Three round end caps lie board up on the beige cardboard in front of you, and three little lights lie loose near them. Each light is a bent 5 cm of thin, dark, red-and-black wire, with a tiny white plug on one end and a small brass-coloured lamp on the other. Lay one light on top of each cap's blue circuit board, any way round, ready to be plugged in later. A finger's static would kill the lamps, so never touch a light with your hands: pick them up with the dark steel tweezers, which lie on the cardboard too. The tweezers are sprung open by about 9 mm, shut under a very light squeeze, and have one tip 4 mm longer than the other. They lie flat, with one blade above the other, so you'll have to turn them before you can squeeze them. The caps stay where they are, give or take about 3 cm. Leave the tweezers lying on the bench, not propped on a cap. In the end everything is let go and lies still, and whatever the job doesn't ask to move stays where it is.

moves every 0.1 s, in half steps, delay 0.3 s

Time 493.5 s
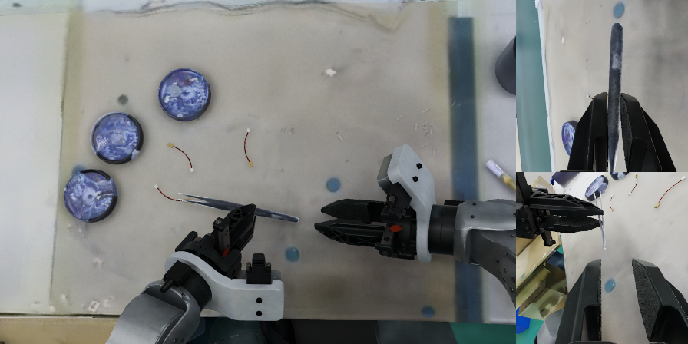C580 R494668259405528513528565570021e554646213 L477670260544563564491574434008e423633203

R494494498
hold
hold
hold
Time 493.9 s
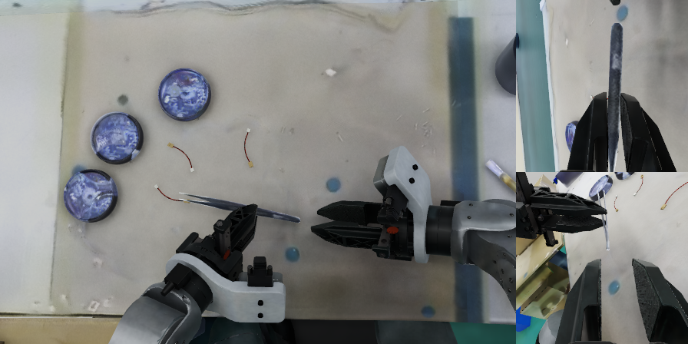C580 R493667259404527511527565571021e554646213 L478669260544561565492575435008e423633203

hold
R487502502e492506504
R461502503501500504500e477514505
R451502502502500505500e471516505
R469504498e482510502
R491506497
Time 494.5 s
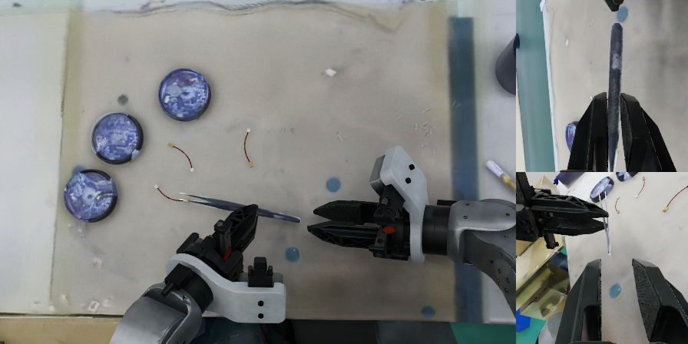C580 R491667259404526511526564572021e553647214 L478669260544561565492576435008e423633203

hold
hold
hold
R502504501498500499479
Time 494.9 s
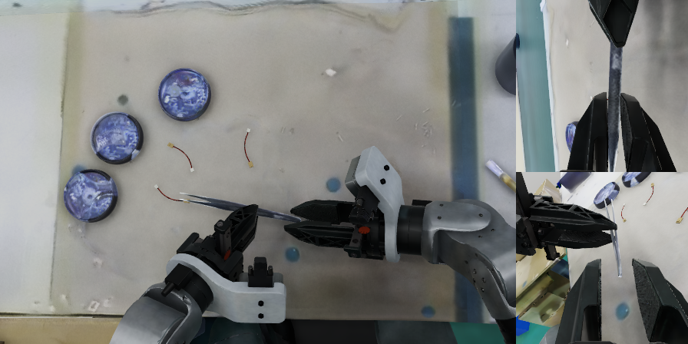C580 R486667259404524512525564573021e550648214 L478669260544561565492576435008e423633203

R502506501498500499479
R502504501498500499493
hold
hold
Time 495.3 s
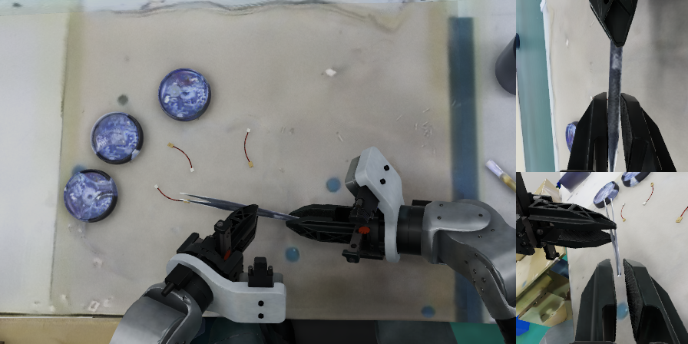C580 R486667259404524512525564573006e550648214 L478669260544561565492576435008e423633203

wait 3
L500500500500500500523
L500500500500500500523
L500500500500500500516
hold
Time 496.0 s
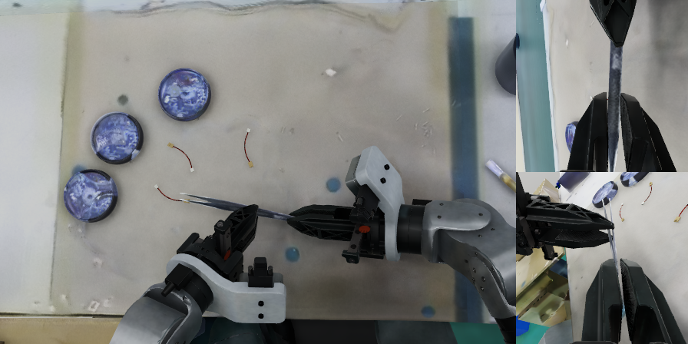C580 R486667259404524512525564572003e550649215 L478669260544561565492575435011e423633203

hold
hold
hold
R505500510506496500498 L501502509492498504500
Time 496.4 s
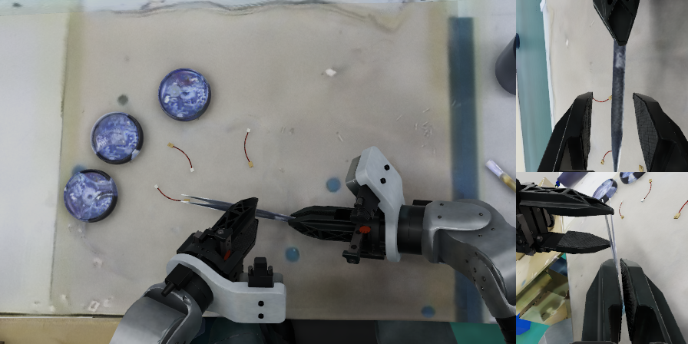C580 R486668259404525511525565572003e550648215 L478669260544561565492576435029e423634203

R512502521513492498498 L504504518485496507500
R517504529516490495498 L503508522480492510500
R517508529516492495498 L499514516478490509500
R517506529516492495498 L497516516478490509500
R517508529517492493498 L497514520478490509500
R519506532517492493498 L499512521476490509500
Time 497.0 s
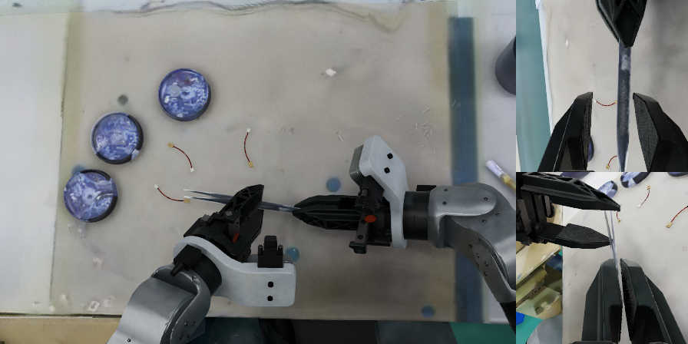C580 R488667262403524508521560577003e551648219 L480668264541567562491571430029e426636209

R517506529515492493498 L499512516476490509500
R517506529517492493498 L498514518476490509500
R519506532517492493498 L497514520477490507500
R520506534519490494498 L498512523475490506500
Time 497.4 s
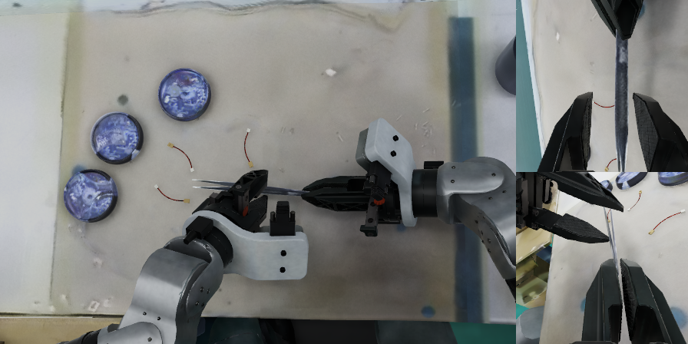C580 R490668266404526504518552584003e552648224 L481669268536575556491562422029e429637217

R517506531516492495498 L497510520477490505500
R517506529517492493498 L498506523477490505500
R517504531517490493498 L498506525477488505500
R518504534520490492498 L501504528475488504500
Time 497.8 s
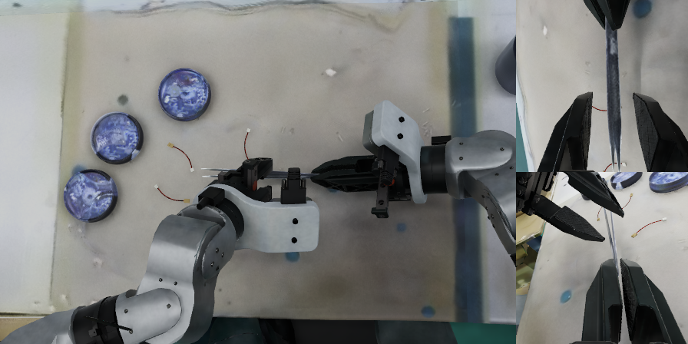C580 R492668270404528501514544589003e553647228 L482670270531582547492552415029e433636224

R516504529517492493498 L498504523480490504500
R517504529517492493498 L496506524478490501500
R517502531517492493498 L500506525478490501500
R518504534517492493498 L501504528477490498500
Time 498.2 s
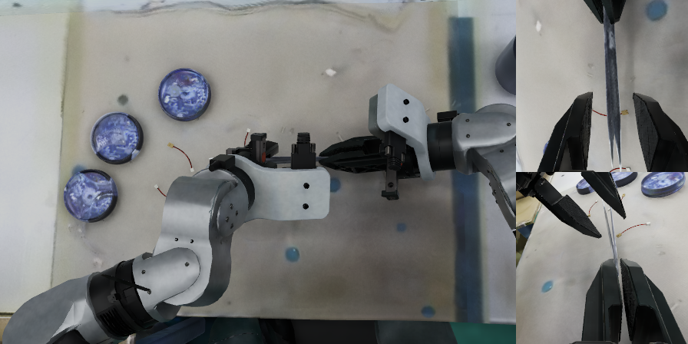C580 R495669275405531498509534594003e553646234 L483671275526589537496539408029e438634232

R517504531517492493498 L500502525479490499500
R516504529515492494498 L498502523481492500500
R514504526515494494498 L501502522484492499500
R512502525513494494498 L502502520484494499500
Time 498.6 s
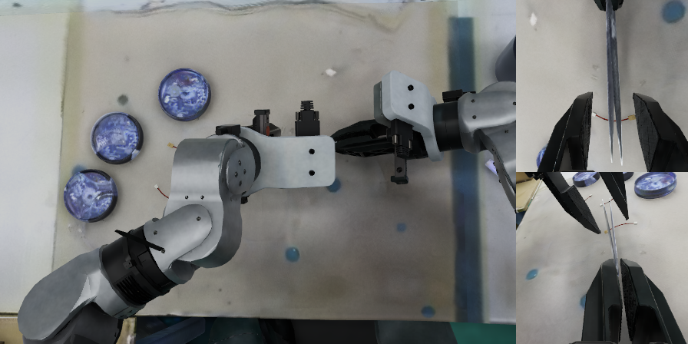C580 R497669279406533495504525597003e552644238 L483673279524594526500527404029e443632237

R513502524513494494498e504484525 L502502518486494497500
R511502523512496496498e504482525 L500500517488494498500
R510500520511496498498 L501498515488494498500
R504496518509498499498 L502496513491496497500
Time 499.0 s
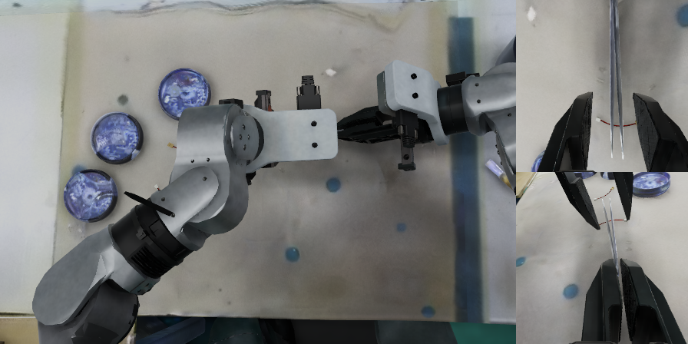C580 R499670282407536492499518598003e551643242 L484674282523596518503517402029e447630240

R506496519509498499498 L502496513492496497500
R506496519509498499498 L502496511492496497500
R508498520510498497498 L502496511492496497500
R507500517508498496498 L503496510492498497500
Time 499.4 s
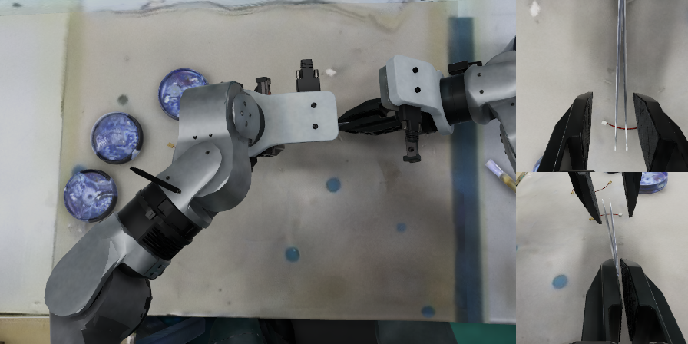C580 R500671284408538491496514599003e552641245 L484675284522597513506512401029e449629242

R507498517508498496498 L502496511492498497500
R507498517508498496498 L502496511492498497500
R505498516507498498498e502484518 L502496511492496497500
R505498516507498498498e502484518 L503496510492496497500
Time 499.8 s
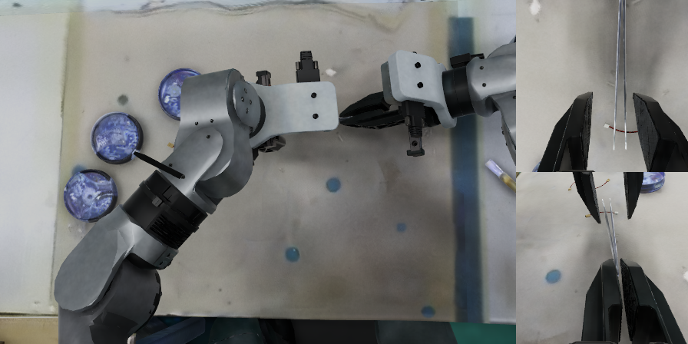C580 R501671286408539490494510599003e551640247 L484676285523597509507507401029e452628243

R505496516508498501498 L503496510493498495500
R504496518509500499498 L503496510493498495500
R506496519509500499498 L501496511494498498500
R505496516507498498498 L501496511494496498500
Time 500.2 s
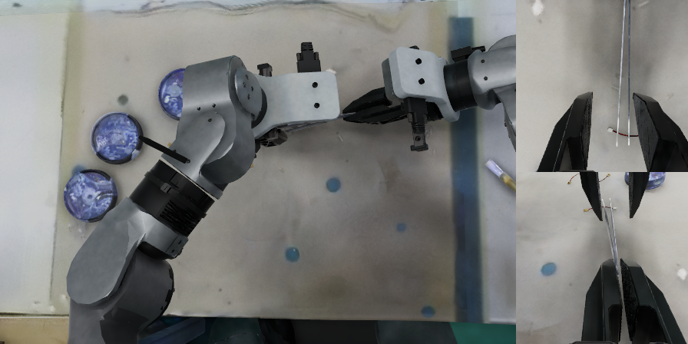C580 R501672287409540489491507599003e551639250 L485677286523597505509503400029e455626244

R504496514505500498498 L502494507
R502496511 L500494506
R501496509 L501492504
R501496509 L502490505
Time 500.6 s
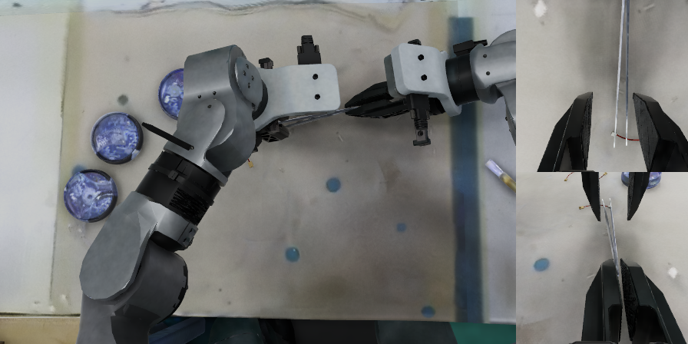C580 R502672288409541489490504599003e550638251 L485678288524597502510499400029e458625245

R501496511 L502490505
R501494511 L502490505
R501494509 L502494501
R501496504
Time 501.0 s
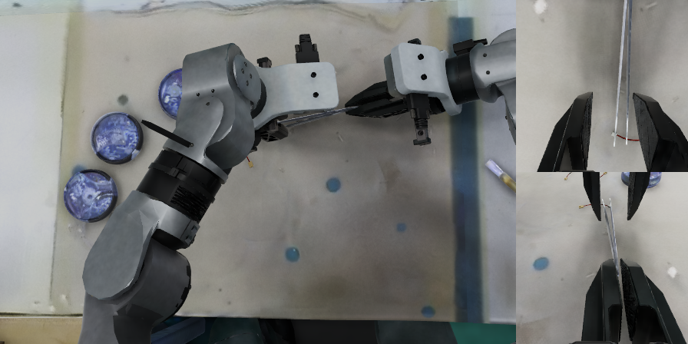C580 R502672288410541489490504599003e549638252 L485678288524597501510499401029e459625246

R501496504
hold
hold
hold
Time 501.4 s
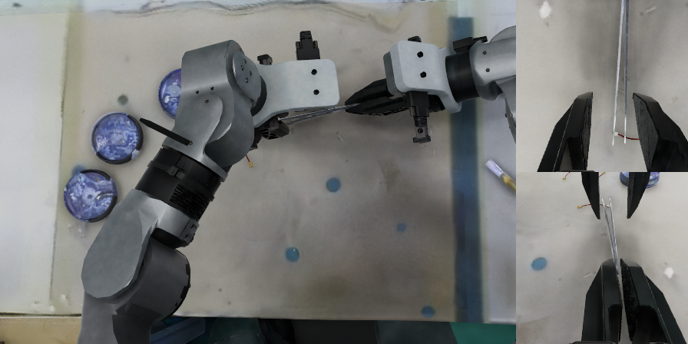C580 R502672289410542489490504599003e549638252 L485677288525597501510499401029e459624246

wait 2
R500502500 L500502500500502500495
R500504500 L501506498499502497495
R501506498501502498498 L501508498
R499508497 L503510497499502497500
R498508495499502497498 L504512495499502497500
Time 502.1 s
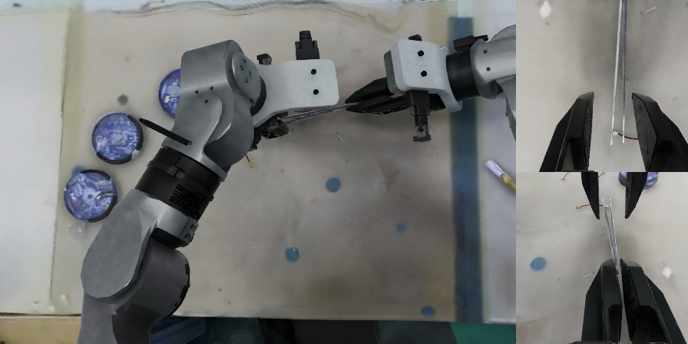C580 R502672289410542490490503599003e549638252 L485677288525597501510499401026e459624246

R499510496 L505512493499504496500
R498510493499500496498 L503512492
R500510494e510496497 L504510495
R499510491499500497498 L503508497501502496500
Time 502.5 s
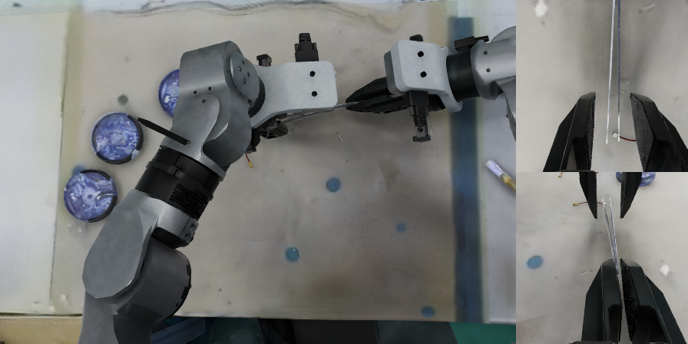C580 R502672290410543491492503600003e550638252 L485678288526597500509498400025e459625246

R501508492 L503506497
R498506493 L503506497
R500504494 L503504499
R500504494 L503504499
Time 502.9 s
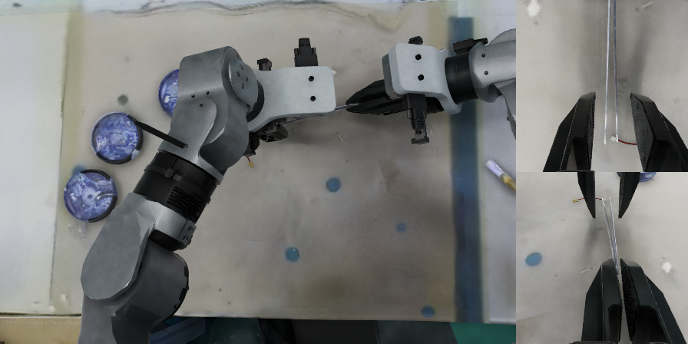C580 R502673290411544492492502600003e550637252 L485679287527596500508498400025e458626245

R500504494 L503504499
R501504496 L501504498
R501504496
R501504498
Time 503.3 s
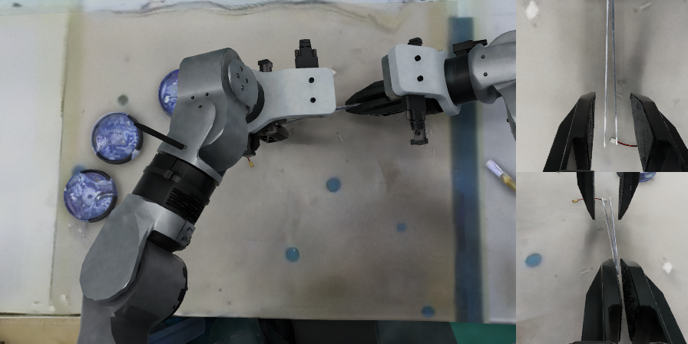C580 R502673289411544492492502600003e551637251 L485679287528596500507498400025e458626245

hold
hold
R501494498499500497498 L500492500
R499486496 L499486497
